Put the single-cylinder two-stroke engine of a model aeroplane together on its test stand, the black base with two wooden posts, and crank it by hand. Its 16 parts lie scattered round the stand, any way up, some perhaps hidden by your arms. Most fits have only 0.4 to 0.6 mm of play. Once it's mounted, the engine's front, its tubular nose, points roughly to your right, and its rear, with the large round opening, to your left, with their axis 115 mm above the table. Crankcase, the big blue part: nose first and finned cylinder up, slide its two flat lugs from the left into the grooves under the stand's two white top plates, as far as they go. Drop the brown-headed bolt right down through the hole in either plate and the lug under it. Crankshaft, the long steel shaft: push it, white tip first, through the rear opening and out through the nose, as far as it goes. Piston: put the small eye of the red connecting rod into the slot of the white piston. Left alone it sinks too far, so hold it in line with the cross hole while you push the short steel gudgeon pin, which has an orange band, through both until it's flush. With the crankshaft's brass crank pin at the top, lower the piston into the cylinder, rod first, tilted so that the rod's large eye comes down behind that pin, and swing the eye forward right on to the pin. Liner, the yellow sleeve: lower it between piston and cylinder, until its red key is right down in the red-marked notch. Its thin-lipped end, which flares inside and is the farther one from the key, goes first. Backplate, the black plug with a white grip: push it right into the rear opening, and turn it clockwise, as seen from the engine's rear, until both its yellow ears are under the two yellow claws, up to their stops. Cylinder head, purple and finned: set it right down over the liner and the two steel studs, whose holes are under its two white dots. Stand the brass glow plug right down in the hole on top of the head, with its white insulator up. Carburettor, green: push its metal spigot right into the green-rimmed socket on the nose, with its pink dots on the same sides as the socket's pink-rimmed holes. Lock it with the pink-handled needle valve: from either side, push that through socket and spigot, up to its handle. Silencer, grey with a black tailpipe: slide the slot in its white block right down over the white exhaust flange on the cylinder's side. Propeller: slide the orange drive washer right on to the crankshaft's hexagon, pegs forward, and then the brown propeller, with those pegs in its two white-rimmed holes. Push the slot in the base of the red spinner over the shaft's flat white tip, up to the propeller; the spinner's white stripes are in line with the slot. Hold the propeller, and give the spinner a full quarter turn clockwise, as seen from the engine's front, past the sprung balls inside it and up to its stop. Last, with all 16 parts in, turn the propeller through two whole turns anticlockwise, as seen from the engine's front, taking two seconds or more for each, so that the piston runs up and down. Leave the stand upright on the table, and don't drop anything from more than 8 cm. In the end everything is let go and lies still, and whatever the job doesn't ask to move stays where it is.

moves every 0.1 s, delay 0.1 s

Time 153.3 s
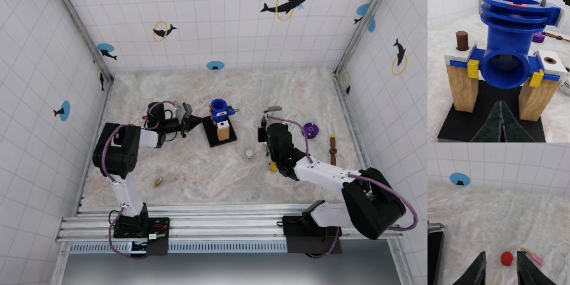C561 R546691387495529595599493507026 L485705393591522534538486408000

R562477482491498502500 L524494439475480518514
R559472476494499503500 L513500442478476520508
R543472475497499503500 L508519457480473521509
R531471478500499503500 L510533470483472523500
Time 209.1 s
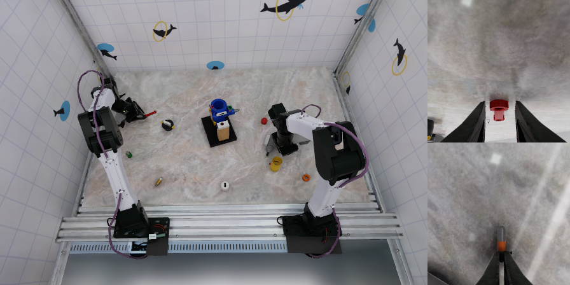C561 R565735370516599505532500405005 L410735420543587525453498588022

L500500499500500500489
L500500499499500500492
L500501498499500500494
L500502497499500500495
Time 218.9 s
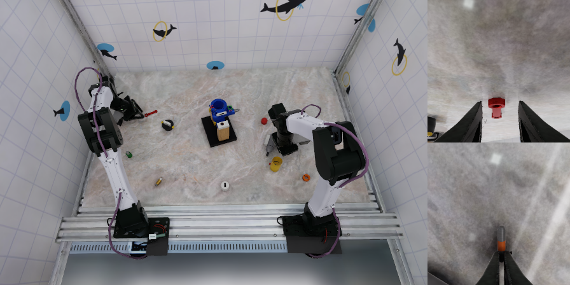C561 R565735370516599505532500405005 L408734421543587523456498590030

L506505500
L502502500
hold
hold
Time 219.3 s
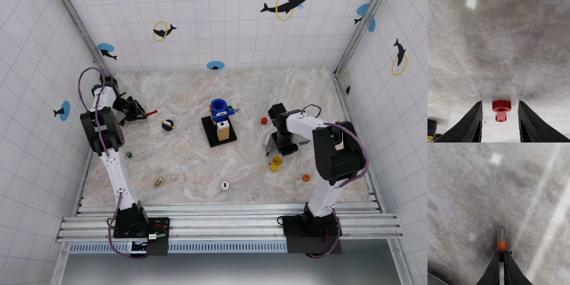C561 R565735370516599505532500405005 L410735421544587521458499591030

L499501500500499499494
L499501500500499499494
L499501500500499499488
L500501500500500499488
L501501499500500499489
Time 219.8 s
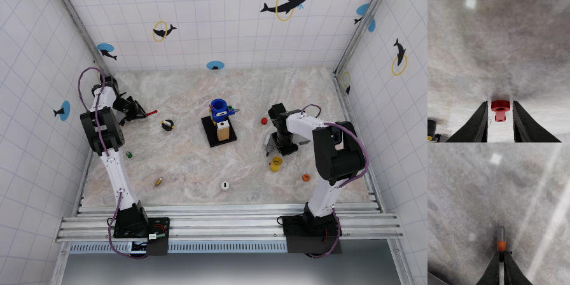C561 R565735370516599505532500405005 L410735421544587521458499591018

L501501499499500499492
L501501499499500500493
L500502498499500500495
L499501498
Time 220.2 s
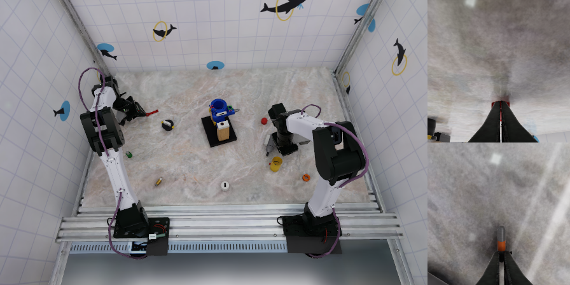C561 R565735370516599505532500405005 L411735422545587522458499591001

L499501498
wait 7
L500501499499500501530
L500501499499500501530
L499500499499500501519
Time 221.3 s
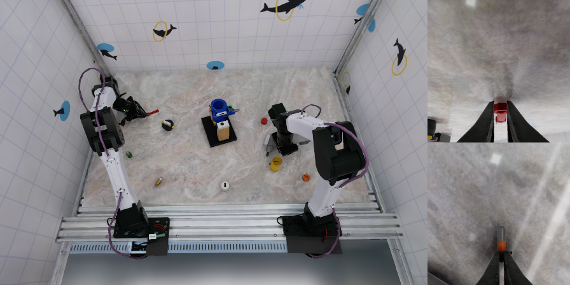C561 R565735370516599505532500405005 L411735421545587522458499591020

hold
hold
hold
hold
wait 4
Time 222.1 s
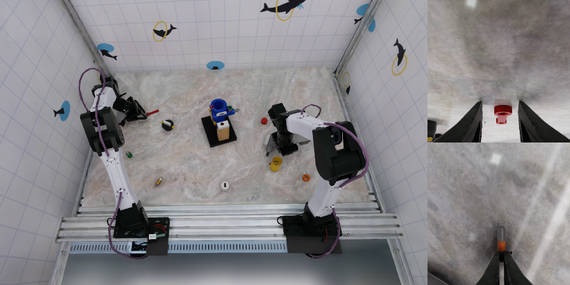C561 R565735370516599505532500405005 L411735421544587521458500591030

L492485495501496500500
L483472489501493500500
L486473489501494500500
L487474491502495500500
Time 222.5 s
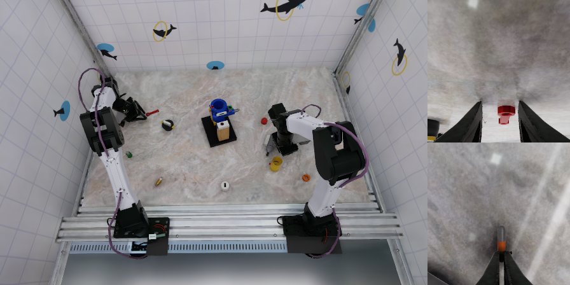C561 R565735370516599506532500405005 L410735419544587520457501590030

L491474498503496500500
L497475501504497501500
L498474502505498501500
L498474504506498501500
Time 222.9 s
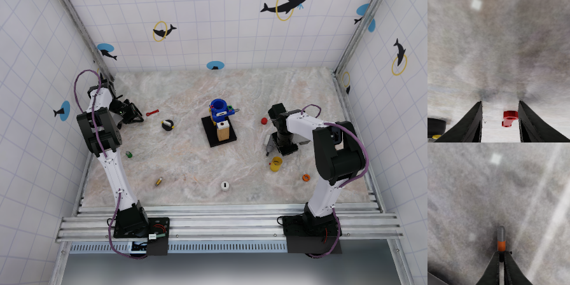C561 R565735370516599506532500405005 L408735417544588518455504589030

L498476504506498501500
L498482504505498500500
L498491504503499500500
L498500503
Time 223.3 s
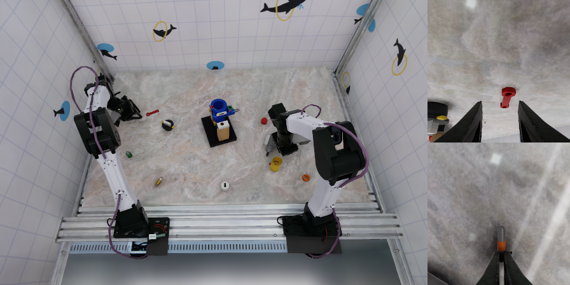C561 R565735370516599506532500405005 L407728417543588522454500589030

L499503503
L499503503
L500503503
L500503503
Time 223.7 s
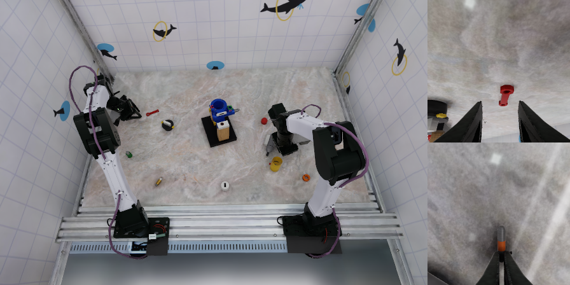C561 R565735370516599506532500405005 L407728417542588523453500588030

L500503502
L501503502
L501503501
L501503501
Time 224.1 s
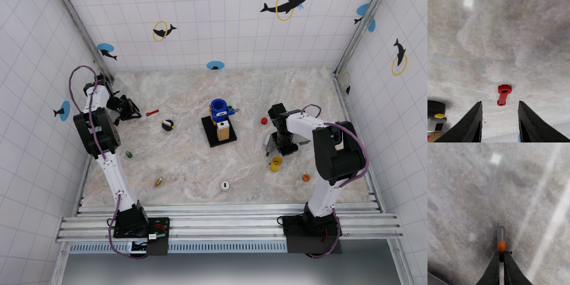C561 R565735370516599506532500405005 L407728418542588524453499588030

L501503501
L501503500
L500503500
L500503500
L500503500
L500503500
L500503500
L500502500
hold
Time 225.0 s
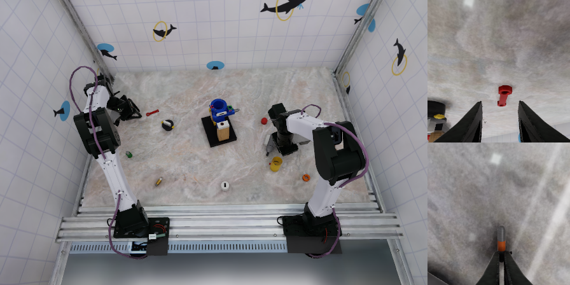C561 R565735370516599506532500405005 L407728418543587523453499588030

hold
hold
L504499505500503500500
L508499509500506500500
L508499506499506500500
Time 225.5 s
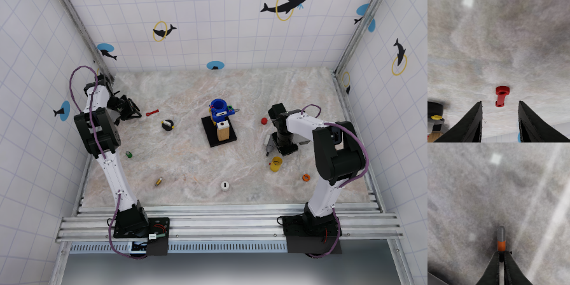C561 R565735370516599506532500405005 L406728420543587524454498589030

L510501497497505499500
L510501490496504499500
L510500491496503499500
L509500492496503499500
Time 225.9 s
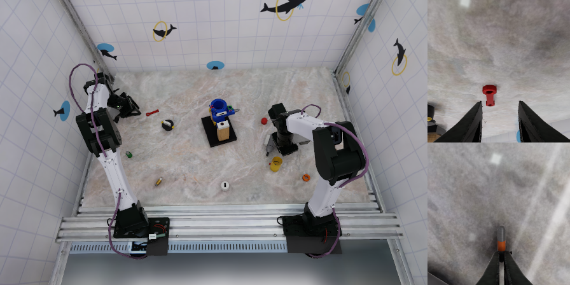C561 R565735370516599506532500405005 L406728422542587525455496589030

L509500492496503499500
L509500493497503499500
L507501496
L504501498
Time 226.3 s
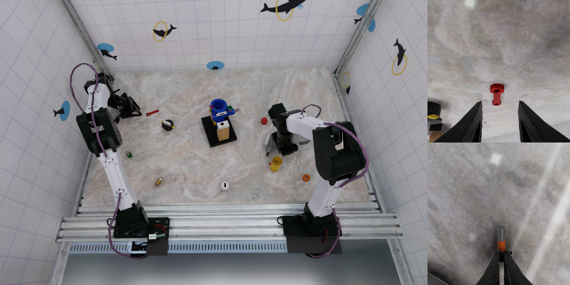C561 R565735370516599506532500405005 L407728421544587522457499590030

hold
hold
hold
hold
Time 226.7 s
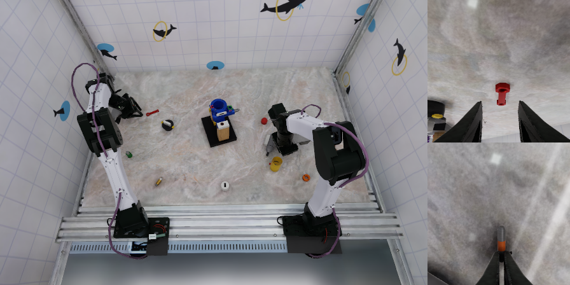C561 R565735370516599506532500405005 L408729420544587520458500591030

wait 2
L501501502
L503503503
L504505505501500500500
L506506506
L507506507
L507505508
L507506509
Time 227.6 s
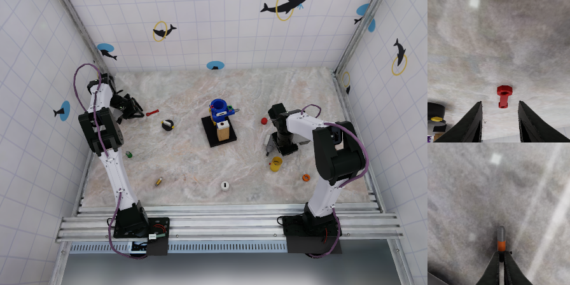C561 R565735370516599506532500405005 L410730420545587519459501591030

L506508509
L505508509
L505509509502499500500
L506510508
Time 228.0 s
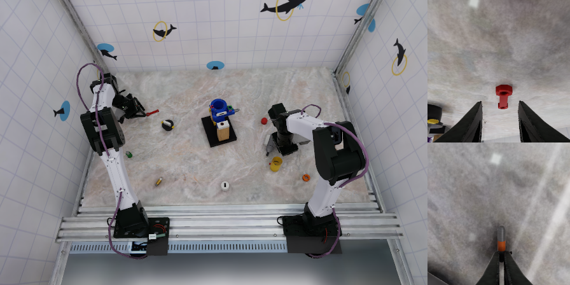C561 R565735370516599506532500405005 L411731421545587519460500592030

L505509508
L505508508
L505508507
L505509506
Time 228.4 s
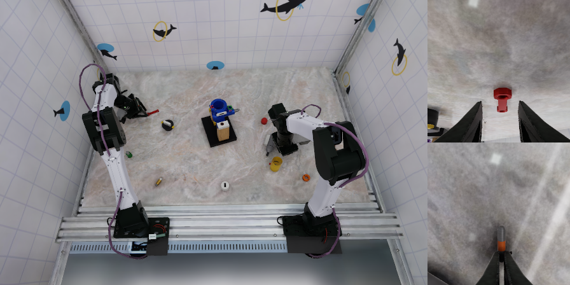C561 R565735370516599506532500405005 L413732422545587520460500592030

L504509505
L503509503
L503509502
L502509501
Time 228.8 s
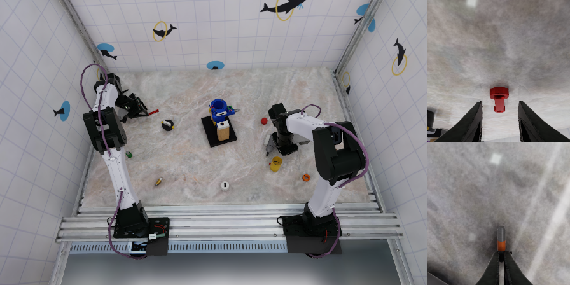C561 R565735370516599506532500405005 L413733423545587521460499592030

L502508502
L502507502
L502506501
L501504501
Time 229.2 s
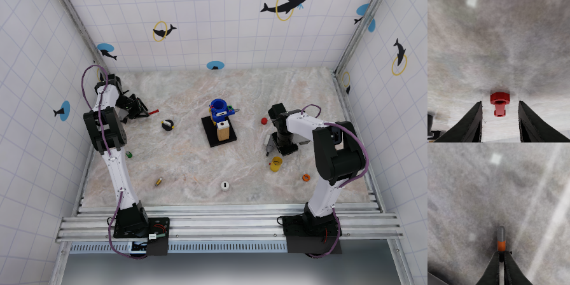C561 R565735370516599506532500405005 L414734423545587521460499591030

hold
hold
hold
hold
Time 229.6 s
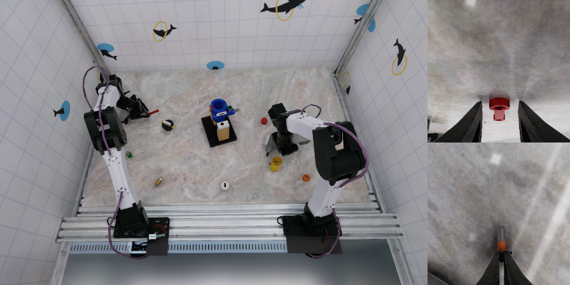C561 R565735370516599506532500405005 L414735424545587521459499591030

hold
L500499499500501500494
L500499500500501500494
L500499500500501500488
L500499500500501500488
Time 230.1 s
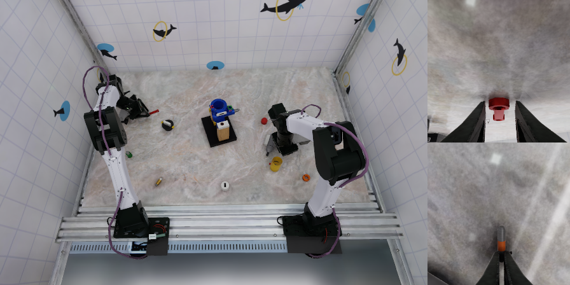C561 R565735370516599506532500405005 L414735424545587521459499591022

L500499500500500500489
L500499500500500500491
L500499500500500500495
L500499500500500500495
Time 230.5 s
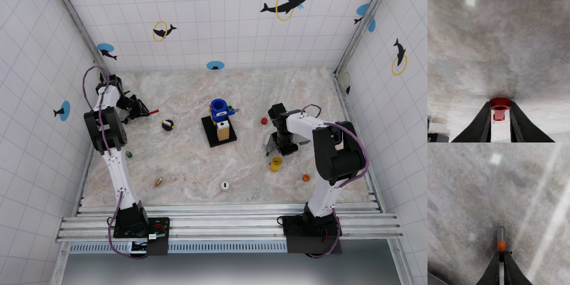C561 R565735370516599506532500405005 L414735424545587521459499591015

L500499500500500500495
L500499500500500500504
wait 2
L501489499501502500500
L503480498502504500500
L511474498506513501500
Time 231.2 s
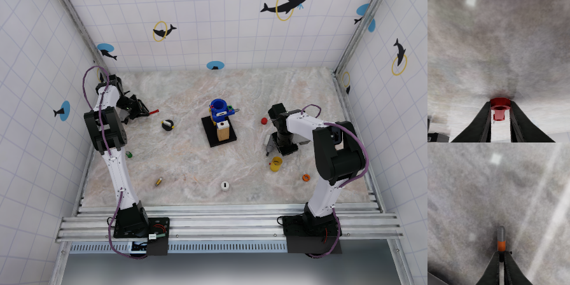C561 R565735370516599506532500405005 L414735424545587521459499591015

L520471497511521501500
L534471492516531502500
L545470487520539502500
L551465481524544501500
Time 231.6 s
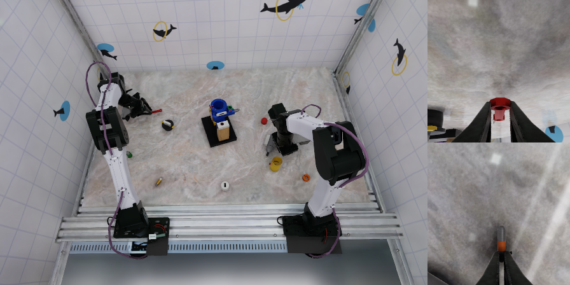C561 R565735370516599506532500405005 L420732423548586518478492597015

L551459480527547501500
L549457479530548500500
L547458477531548499500
L547462472531548497500
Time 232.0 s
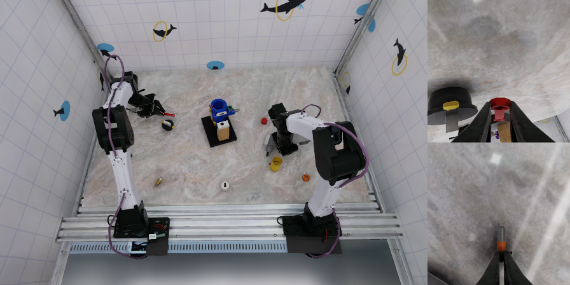C561 R565735370516599506532500405005 L437727417555583512522472593015

L546464470532548496500
L545465468533547495500
L544464467534547495500
L543464466535547493500
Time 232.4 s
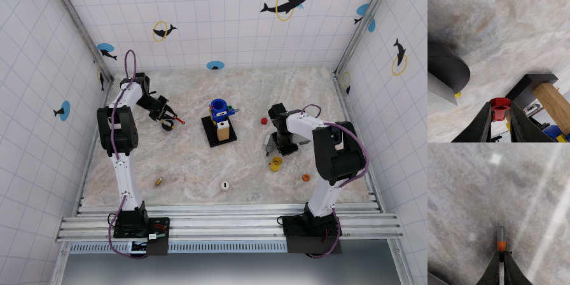C561 R565735370516599506532500405005 L452722408562578503558451565015

L542464466537546492500
L540466463537546490500
L538467462537545489500
R500488490495497500500 L536467462538545487500
